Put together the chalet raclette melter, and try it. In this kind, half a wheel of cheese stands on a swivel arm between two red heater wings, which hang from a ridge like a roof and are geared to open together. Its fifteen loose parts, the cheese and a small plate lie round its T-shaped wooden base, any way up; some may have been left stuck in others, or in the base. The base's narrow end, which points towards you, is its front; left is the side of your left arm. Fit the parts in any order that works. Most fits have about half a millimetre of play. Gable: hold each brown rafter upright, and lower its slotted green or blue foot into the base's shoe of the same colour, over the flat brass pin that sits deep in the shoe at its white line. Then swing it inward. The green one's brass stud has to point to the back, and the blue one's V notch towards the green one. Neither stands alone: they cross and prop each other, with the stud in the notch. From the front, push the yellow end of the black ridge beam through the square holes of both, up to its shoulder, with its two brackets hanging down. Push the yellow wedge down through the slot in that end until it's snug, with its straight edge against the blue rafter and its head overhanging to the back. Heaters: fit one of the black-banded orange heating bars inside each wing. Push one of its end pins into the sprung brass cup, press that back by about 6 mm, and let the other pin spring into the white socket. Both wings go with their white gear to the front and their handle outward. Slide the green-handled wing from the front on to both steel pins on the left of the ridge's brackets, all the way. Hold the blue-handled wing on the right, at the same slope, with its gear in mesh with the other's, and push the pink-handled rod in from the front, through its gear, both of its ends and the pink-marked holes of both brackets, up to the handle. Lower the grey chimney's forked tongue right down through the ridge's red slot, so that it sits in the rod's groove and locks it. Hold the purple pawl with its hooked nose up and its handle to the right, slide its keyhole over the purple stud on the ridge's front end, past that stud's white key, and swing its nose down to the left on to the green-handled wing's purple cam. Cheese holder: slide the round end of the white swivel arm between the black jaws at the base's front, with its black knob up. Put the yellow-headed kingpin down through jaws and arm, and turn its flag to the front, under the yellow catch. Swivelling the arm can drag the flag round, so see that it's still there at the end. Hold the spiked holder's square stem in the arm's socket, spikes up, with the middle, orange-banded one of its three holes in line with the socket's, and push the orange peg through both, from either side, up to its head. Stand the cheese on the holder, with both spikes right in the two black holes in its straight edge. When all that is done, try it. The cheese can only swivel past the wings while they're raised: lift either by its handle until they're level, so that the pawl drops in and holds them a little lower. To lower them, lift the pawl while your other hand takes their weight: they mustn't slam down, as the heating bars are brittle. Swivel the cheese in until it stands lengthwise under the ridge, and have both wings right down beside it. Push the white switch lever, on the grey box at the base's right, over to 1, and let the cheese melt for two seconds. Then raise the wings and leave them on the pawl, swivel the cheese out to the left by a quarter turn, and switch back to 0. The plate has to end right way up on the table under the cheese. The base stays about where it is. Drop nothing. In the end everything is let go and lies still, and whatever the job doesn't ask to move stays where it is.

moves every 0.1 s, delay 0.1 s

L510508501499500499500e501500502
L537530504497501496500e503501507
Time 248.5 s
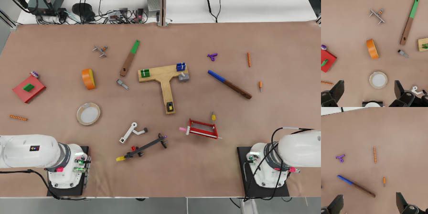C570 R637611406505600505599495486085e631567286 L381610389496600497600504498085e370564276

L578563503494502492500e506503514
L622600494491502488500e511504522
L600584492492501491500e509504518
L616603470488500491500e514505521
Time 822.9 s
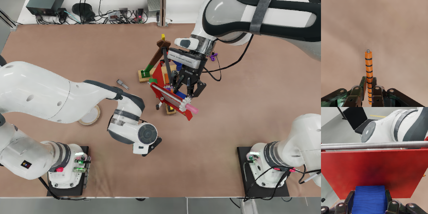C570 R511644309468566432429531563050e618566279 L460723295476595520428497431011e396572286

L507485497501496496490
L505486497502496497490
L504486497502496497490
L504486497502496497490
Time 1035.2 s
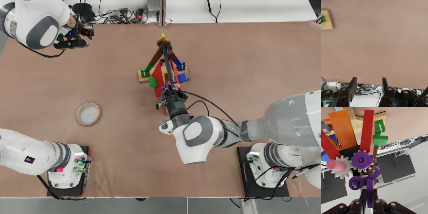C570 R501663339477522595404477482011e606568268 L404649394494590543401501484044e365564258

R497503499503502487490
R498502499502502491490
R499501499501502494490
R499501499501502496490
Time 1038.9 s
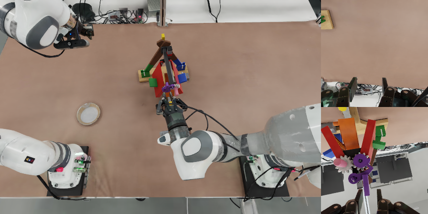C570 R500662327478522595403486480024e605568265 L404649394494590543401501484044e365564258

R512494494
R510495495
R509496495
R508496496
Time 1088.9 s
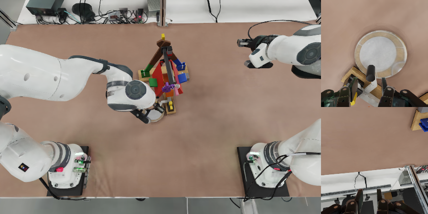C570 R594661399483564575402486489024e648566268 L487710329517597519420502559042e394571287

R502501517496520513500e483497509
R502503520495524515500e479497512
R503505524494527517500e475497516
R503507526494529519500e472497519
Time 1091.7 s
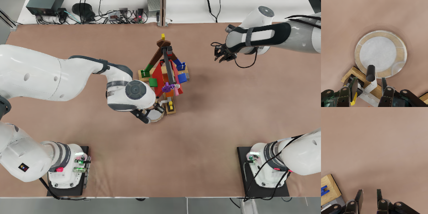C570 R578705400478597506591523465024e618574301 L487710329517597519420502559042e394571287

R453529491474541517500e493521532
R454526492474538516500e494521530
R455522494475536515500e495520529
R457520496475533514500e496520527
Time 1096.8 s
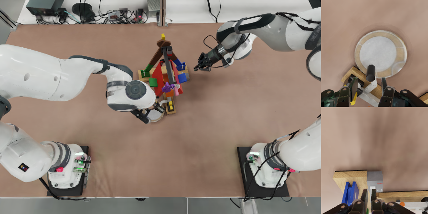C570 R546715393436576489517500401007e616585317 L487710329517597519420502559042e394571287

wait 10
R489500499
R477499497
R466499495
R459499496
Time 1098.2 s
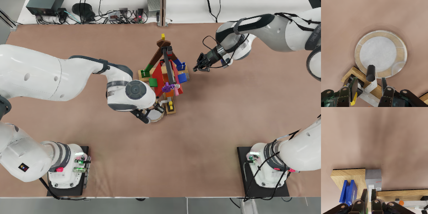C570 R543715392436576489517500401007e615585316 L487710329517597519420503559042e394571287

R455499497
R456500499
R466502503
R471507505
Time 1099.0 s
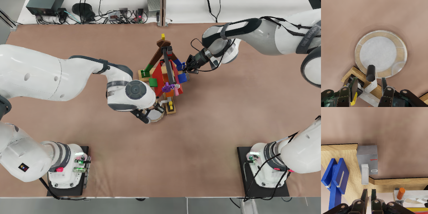C570 R527713387437577489518500402007e609585315 L487710329517597519420503559042e394571287

R481518508
R484515509
R485514509
R485514509
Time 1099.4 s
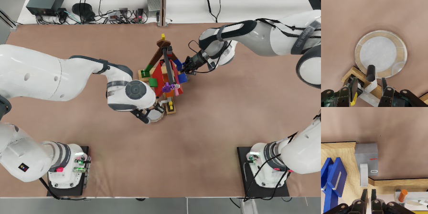C570 R524716387437577488518500402007e608587317 L487710329517597519420503559042e394571287

R485515509
R484515508
R486514508
R488512508
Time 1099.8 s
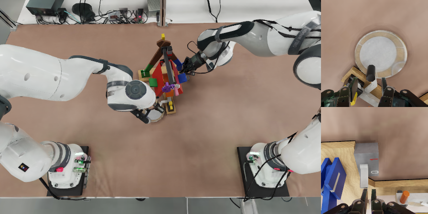C570 R523717387437577488518500402007e607588317 L487710329517597519420503559042e394571287

R489510509
R490509509
R490508509
R491508508
R491509508
R491509508
R491509508
R491509508
R491509508
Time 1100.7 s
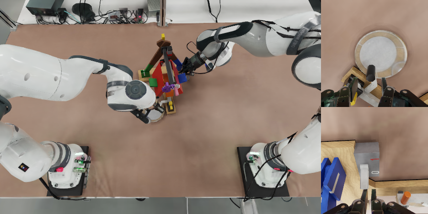C570 R522718387437577489517500402007e607589318 L487710329517597519420503559042e394571287

R492508507
R495507505
R498504503
R500501502
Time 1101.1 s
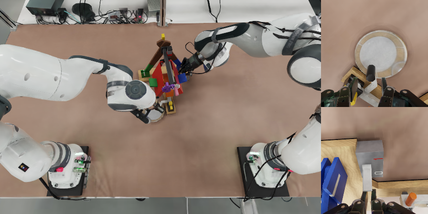C570 R520720388436576489516499401007e606591320 L487710329517597519420503559042e394571287

R501499502
R501498502
R501499501
hold
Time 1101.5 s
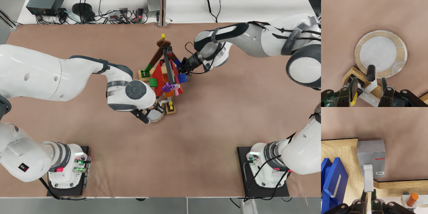C570 R519720389436576489516500401007e605592320 L487710329517597519420503559042e394571287

R502500500
R502500500
R502500500
hold
hold
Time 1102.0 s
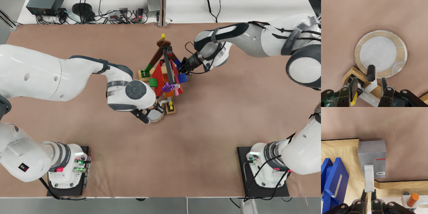C570 R520720389436576490516500401007e605592320 L487710329517597519420503559042e394571287

hold
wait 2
R504498500
R506497500
R507496500
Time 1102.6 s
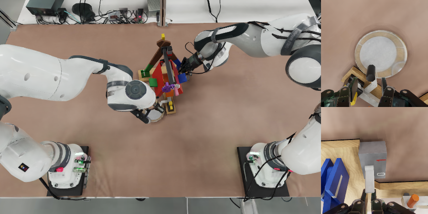C570 R520720389436576490516501401007e605592320 L487710329517597519420503559042e394571287

R508495499
R510493499
R511493499
R513492499
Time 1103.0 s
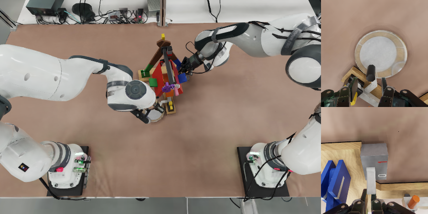C570 R521720390436577490516501401007e605591320 L487710329517597519420503559042e394571287

R515493498
R515493498
R517494497
R518495497
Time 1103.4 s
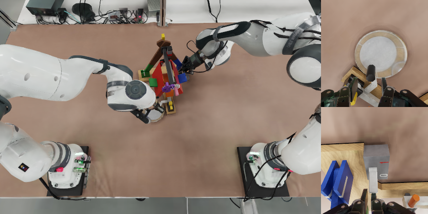C570 R522719391436576490516501401007e606591320 L487710329517597519420503559042e394571287

R518496496
R519497496
R519498496
R518499495
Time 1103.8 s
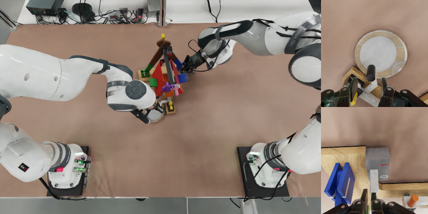C570 R524719391436576490516501401007e607590319 L487710329517597519420503559042e394571287

R518500495
R518500494
R518499494
R517499494
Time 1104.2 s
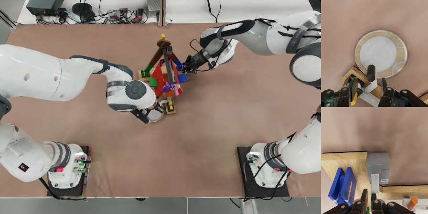C570 R527719392436576491516502401007e608590320 L487710329517597519420503559042e394571287

R516498494
R516497494
R517497494
R518498494
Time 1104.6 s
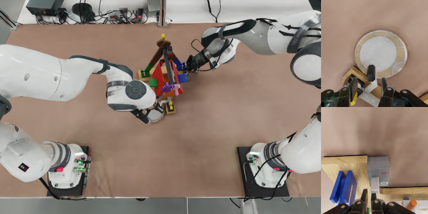C570 R529719392436576490516501401007e608590320 L487710329517597519420503559042e394571287

R518498494
R500500500500500500500
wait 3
R502494500
R503488500
R510480501
R517472501
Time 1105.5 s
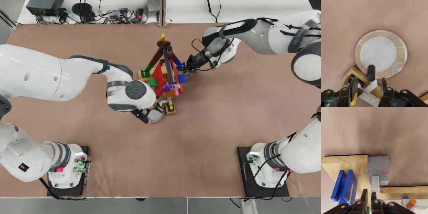C570 R529718393435576491516502401007e609589320 L487710329517597519420503559042e394571287

R528477500
R535486496
R537495492497499499500
R528499489497498498500
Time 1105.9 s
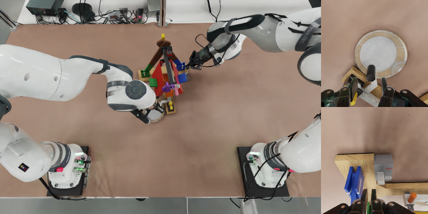C570 R534713396434575493515503401007e611587318 L487710329517597519420503559042e394571287

R523501489498497498500
R519500489498497498500
R518500489498497498500
R518499490498497499500
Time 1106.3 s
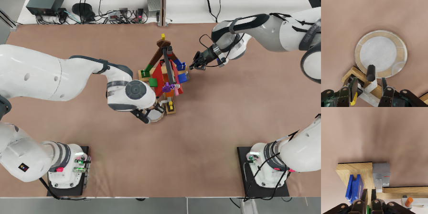C570 R539715395435575492514502401007e613586318 L487710329517597519420503559042e394571287

R519499491499497499500
R519499491499498499500
R518499491498498499500
R516498490498498499500
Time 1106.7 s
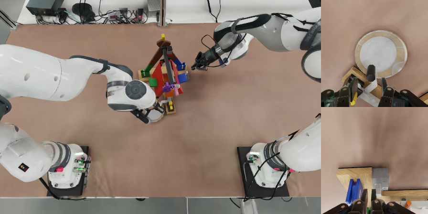C570 R542716396435576492515502401007e614586318 L487710329517597519420503559042e394571287

R512496490498498499500
R510496490499497499500
R508495490499497499500
R508495490499497499500
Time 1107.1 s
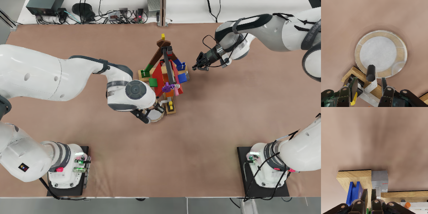C570 R544716396435575492515501401007e615586318 L487710329517597519420503559042e394571287

R508495490
R508495490
R508495490
R508495490
R507495492
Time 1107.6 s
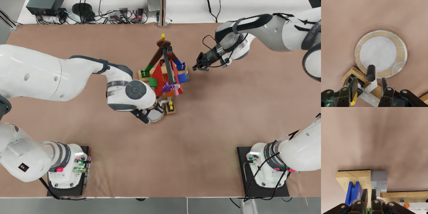C570 R544716395435576491516501401007e615586318 L487710329517597519420503559042e394571287

R506496495
R503498497
R501500498
hold
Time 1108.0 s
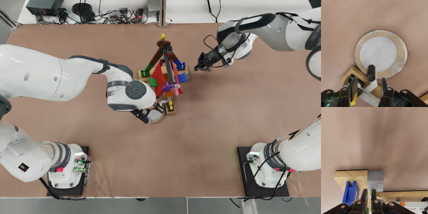C570 R546715393436576490517501401007e616585317 L487710329517597519420503559042e394571287

hold
hold
hold
hold
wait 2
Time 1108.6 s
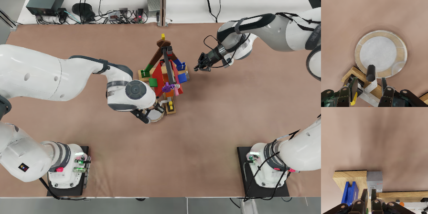C570 R546715393436576489518501402007e616585317 L487710329517597519420503559042e394571287

hold
hold
hold
hold
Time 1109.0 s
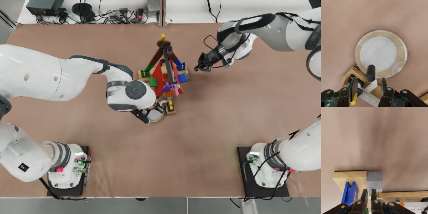C570 R546715393436576489517500401007e616585317 L487710329517597519420503559042e394571287

hold
hold
hold
hold
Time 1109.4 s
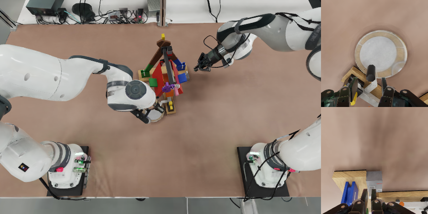C570 R546715393436576489517500401007e616585317 L487710329517597519420503559042e394571287

hold
hold
L495498494497492499526
L491495487495485499526
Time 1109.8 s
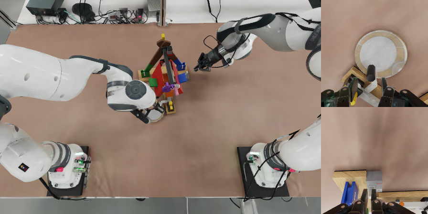C570 R546715393436576489517500401007e616585317 L487710329517597519419503559043e394571287

L486493481493478499525
L482490477493475499512
L478487478494473500500
L475485480494472501500
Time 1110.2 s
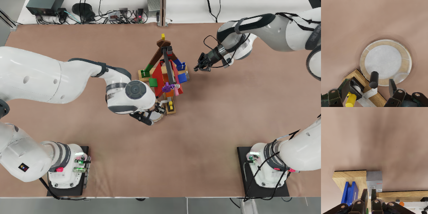C570 R546715393436576489517500401007e616585317 L486710325517598514410509543068e393571286

L474484483494472502500
L474485484494472502500
L474486484494472501500
L475488484494472501500
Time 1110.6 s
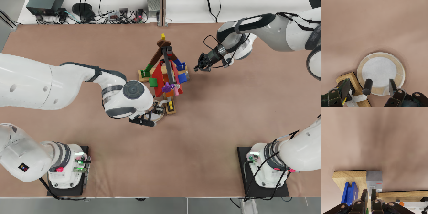C570 R546715393436576489517500401007e616585317 L482708320514598511402512517068e391569281

L475489483494472501500
L476489483493472502500
L477489483493472502500
L479489483493472501500
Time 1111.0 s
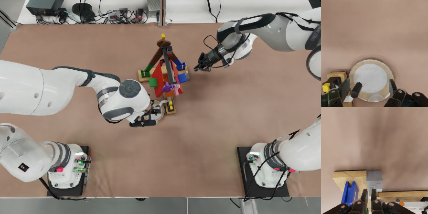C570 R546715393436576489517500401007e616585317 L477708317512599506401512489068e388567277

L479489483493472501500
L479489482493472501500
L480489482493472502500
L481489482493472502500
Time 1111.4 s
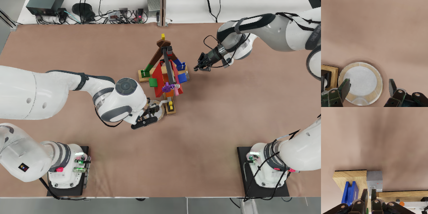C570 R546715393436576489517500401007e616585317 L473707314511599501408510462068e386566274

L482489481493473502500
L483489481493473501500
L483489481492473501500
L483489481492473501500
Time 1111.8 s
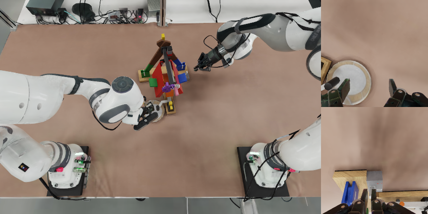C570 R546715393436576489517500401007e616585317 L470706310510599496421506439068e384565271

L484488481492473502500
L485488481492473502500
L486488481492473502500
L487489481491473501500
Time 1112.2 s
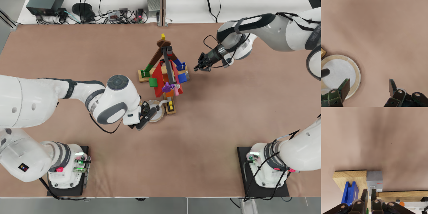C570 R546715393436576489517500401007e616585317 L467705307511599491440499420068e382565268

L488489482491473501500
L488489482491473501500
L489489483491473501500
L489489484491473501500
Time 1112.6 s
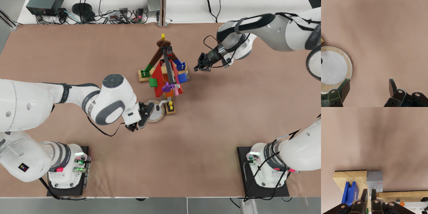C570 R546715393436576489517500401007e616585317 L465705304514598485463491408068e380564266

L490488484490473501500
L490488485490473501500
L491488486490473501500
L492488487490473501500
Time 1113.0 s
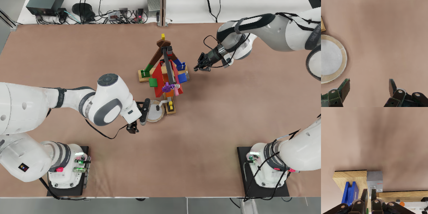C570 R546715393436576489517500401007e616585317 L464704301518597481488483402068e379564264

L493488487489473501500
L493487487489474501500
L494487488488474500500
L495487489488474500500
